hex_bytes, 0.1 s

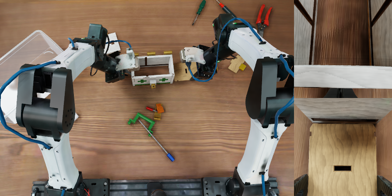R 168 761 357, -49 87 -5, -8 1 100, 74. L -71 766 340, 57 82 4, 7 0 -100, 0. Camera 786, 0 95 31, 100 0 0

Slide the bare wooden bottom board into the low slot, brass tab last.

8068028067FE7F87FEA54800800800800800800FFF
